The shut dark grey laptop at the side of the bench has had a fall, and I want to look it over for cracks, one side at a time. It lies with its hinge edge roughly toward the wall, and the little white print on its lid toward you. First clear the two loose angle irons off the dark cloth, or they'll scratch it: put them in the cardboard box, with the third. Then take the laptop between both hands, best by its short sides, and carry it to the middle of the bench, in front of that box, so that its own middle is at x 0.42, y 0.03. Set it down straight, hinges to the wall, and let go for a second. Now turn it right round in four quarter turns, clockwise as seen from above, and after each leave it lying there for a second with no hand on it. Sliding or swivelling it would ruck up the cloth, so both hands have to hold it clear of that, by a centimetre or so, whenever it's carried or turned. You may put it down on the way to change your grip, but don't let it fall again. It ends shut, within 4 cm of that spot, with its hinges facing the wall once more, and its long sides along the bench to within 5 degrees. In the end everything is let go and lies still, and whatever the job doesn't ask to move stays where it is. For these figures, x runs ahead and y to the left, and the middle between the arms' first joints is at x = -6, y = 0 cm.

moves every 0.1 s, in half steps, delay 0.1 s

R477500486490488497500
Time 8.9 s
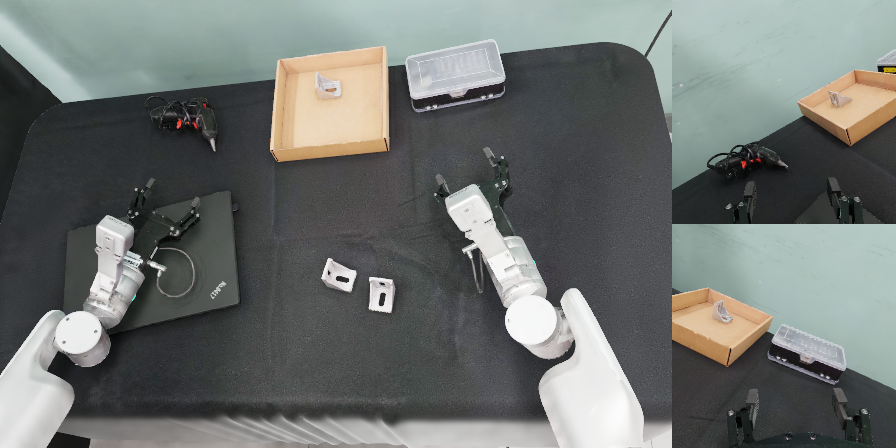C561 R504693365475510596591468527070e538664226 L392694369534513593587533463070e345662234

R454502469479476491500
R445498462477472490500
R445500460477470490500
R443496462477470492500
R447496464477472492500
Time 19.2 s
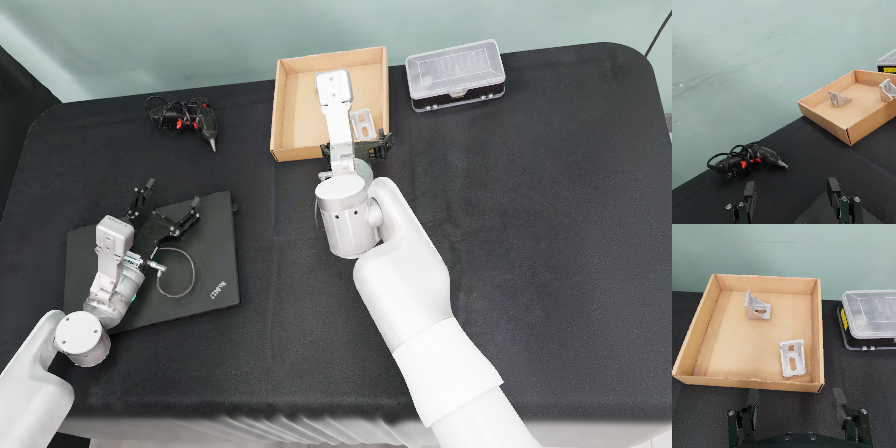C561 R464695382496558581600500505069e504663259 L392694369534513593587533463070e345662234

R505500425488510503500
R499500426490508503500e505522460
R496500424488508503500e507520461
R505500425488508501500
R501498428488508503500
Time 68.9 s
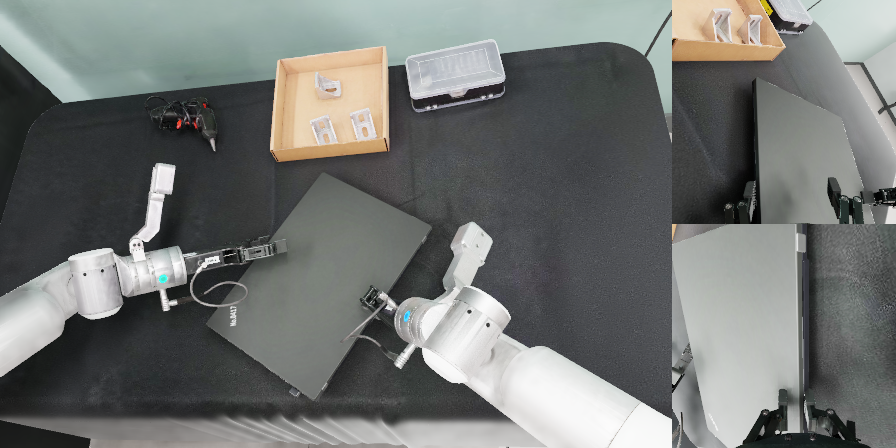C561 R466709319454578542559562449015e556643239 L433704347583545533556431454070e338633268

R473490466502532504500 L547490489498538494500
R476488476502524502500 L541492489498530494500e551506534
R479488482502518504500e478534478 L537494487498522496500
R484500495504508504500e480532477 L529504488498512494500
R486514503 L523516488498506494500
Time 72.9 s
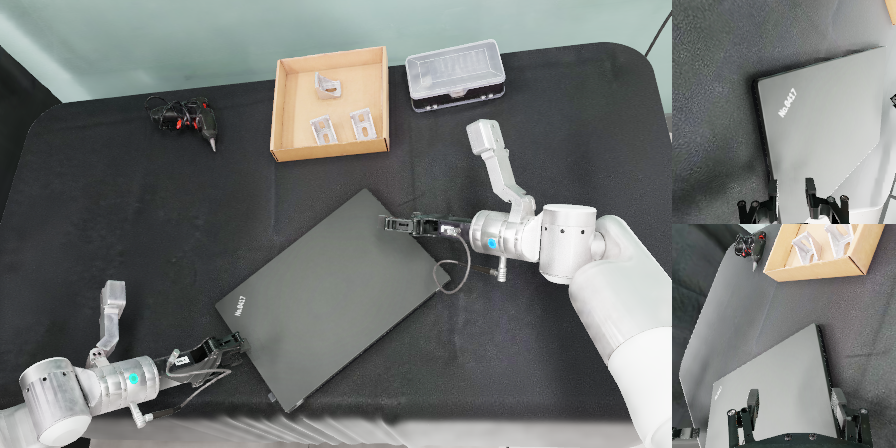C561 R477703351420543542558572537069e547644252 L418709307556574538563433538027e319628242

R506528496504494496500 L491528493492492503500
R506524496502494496500 L489526493492494505500
R506516498 L492518495494496504500
R506512498 L492514497
R506512496 L492512495
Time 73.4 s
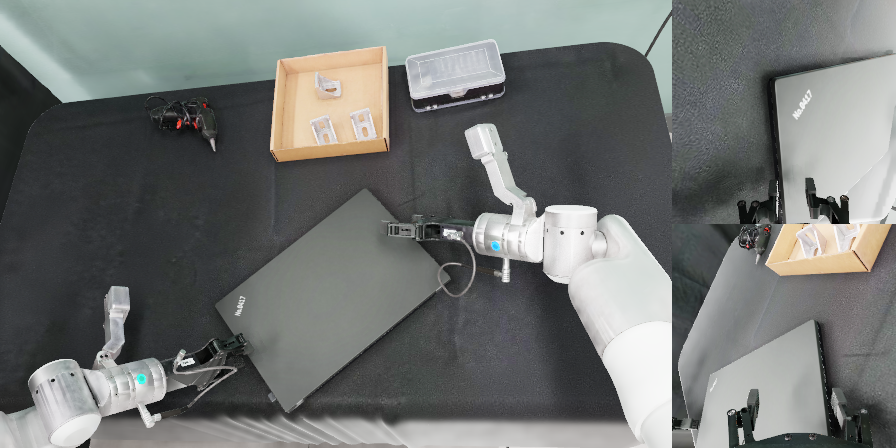C561 R478706350418542540557571541069e545645254 L418712306554576538562435543027e321631241

R506512496 L490512495
R506512496 L490512495
R506510498 L490512495
R504508498 L494510494
R504504500 L496506494
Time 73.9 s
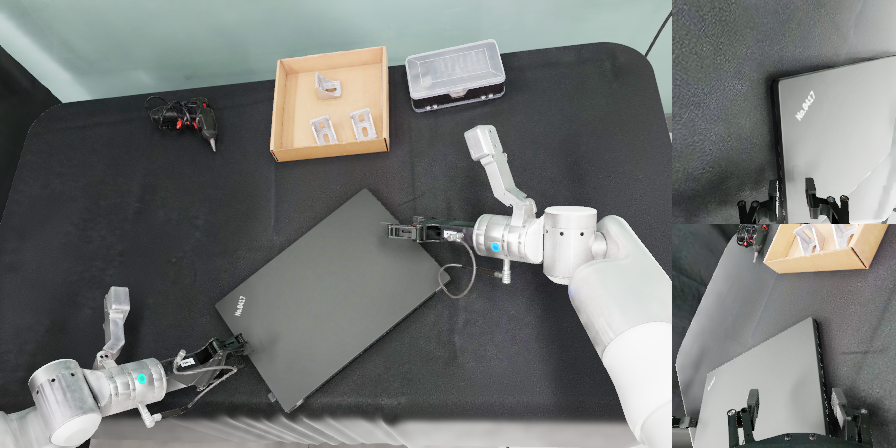C561 R478707350419543539557571541069e545645254 L418712306553576537563435544027e321631241

L496504498
hold
hold
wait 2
R488510497 L510508503500498500500
R477518494500496500500 L523516506500494500500
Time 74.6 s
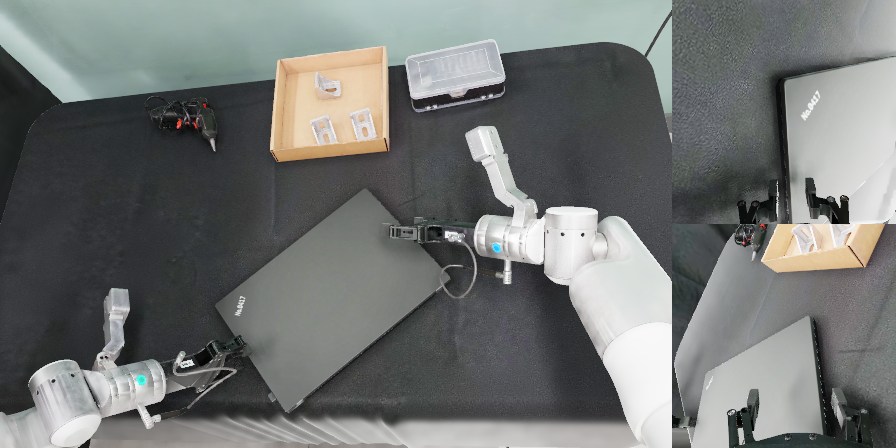C561 R478708350419543540558571541069e545645254 L417713306552577537563436544027e321632241

R473518490 L525514506
R479510493 L519508507
R487504493 L511502509e510522493
R487504489 L509498507e509522491
R489502489 L508496503
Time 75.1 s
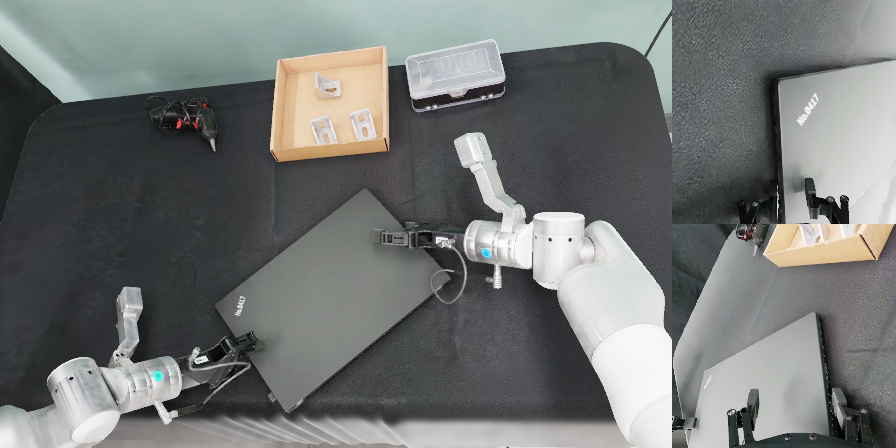C561 R474710349419543539557570542069e544646254 L421715308551577538562436546026e324636242

R491500489 L508494505
R489498491 L509492507502502498483
R487496491 L509492507502502498483
R485492493 L509486509502500498488e505514490
R486490495 L509482511502500498491e505514488
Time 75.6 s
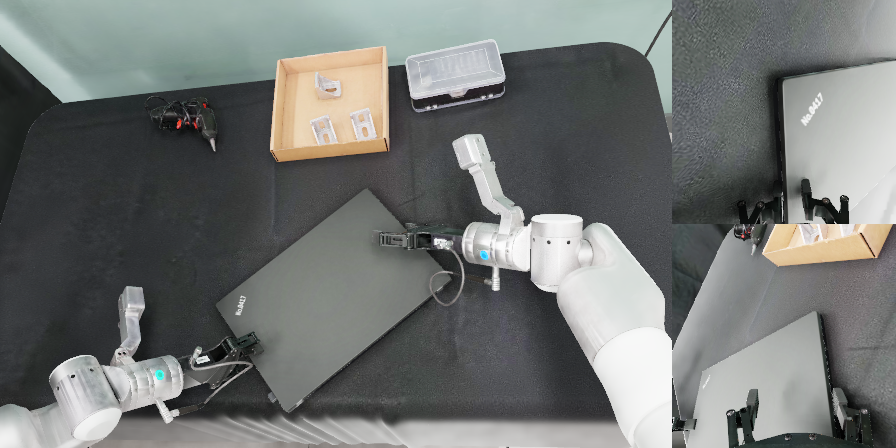C561 R474710349420545539559570541070e545646253 L421716308550578537563438546018e324638242

R486480495 L509472511504500496491
R484470497 L509464511504500496492
R484456499 L511454513504500496490
R484444503502498506500 L511448513506500496490
R482452503504498506500 L511458515508500495490e499504490
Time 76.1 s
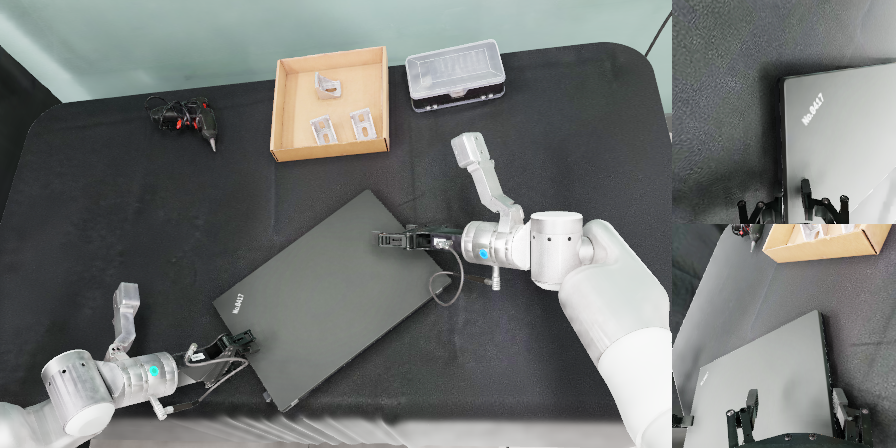C561 R475707348420547538560570540070e546645253 L421712307550579536563438547018e324638240

R482468501502496506500 L511474513506500496490e503510492
R482480499502496506500 L513482509
R482480501502496506500 L513482509
R482480501502498506500 L513484509
R482482501502498506500 L513484509
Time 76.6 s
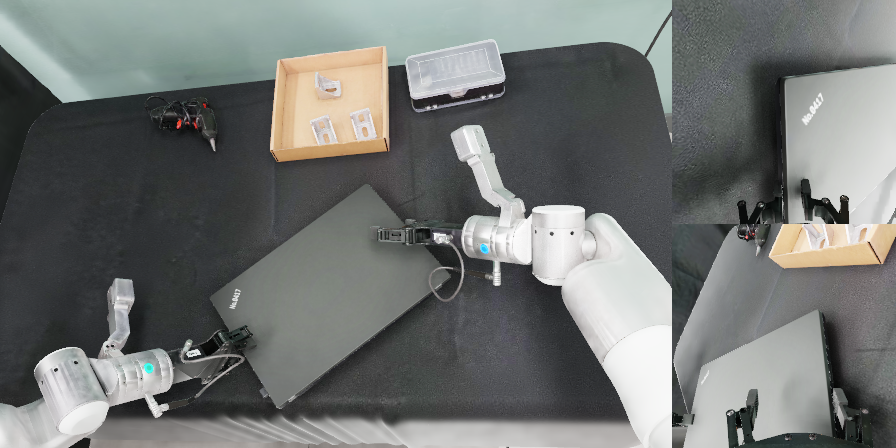C561 R475704348420546538560569541070e547644252 L420710308550578537563438547018e324638239

R482484499500498506500 L513486507
R482486497500498506500 L512486505
R484486497500496506500 L512486505
R484486497500496506500 L512486505
R482486497 L511486507
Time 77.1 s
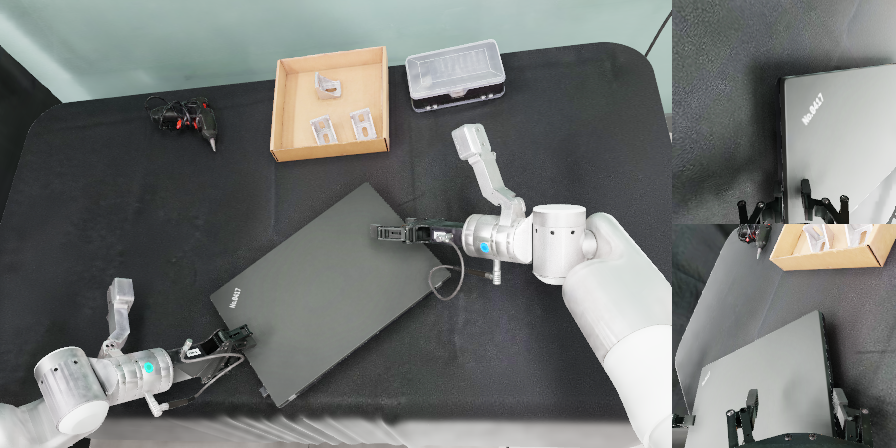C561 R475704348420546539559570541070e548644252 L421710308550578537563438547018e324638239

R482486497 L511486507
R482486497 L511486507
R482486497 L511486507
R482486497 L511486507
R482486497 L511486507
R486486495502506504500 L503486520504508496490
R487486493502514504500 L496486530504518496490
R493486484500524506500 L482486555504528498490
R497486480500532506500 L477486570504536498490
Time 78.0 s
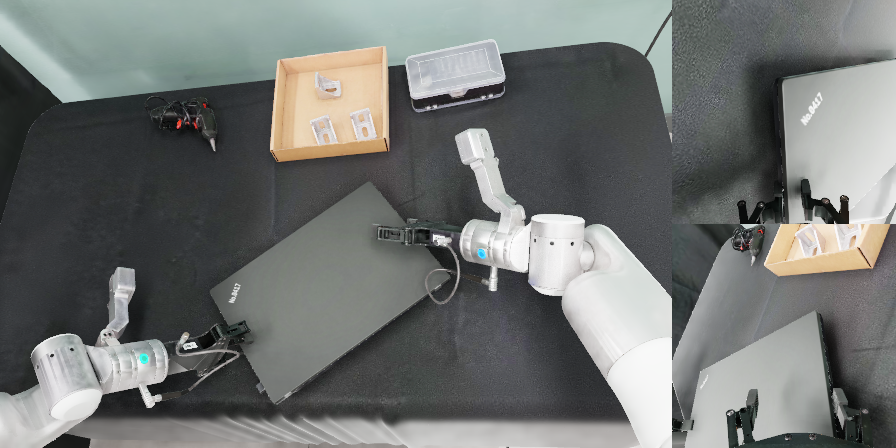C561 R475704348424546546563569535070e549645248 L419710311554578531567438541017e324638241

R496488476502536504500 L478484582504536496490e529520542
R494488474502536504500 L482484582504536496490e540528551
R490490473500536504500 L486486581504536496490
R486490473500536504500 L490486581502536496490
R484488473502536504500 L496484581502536496490
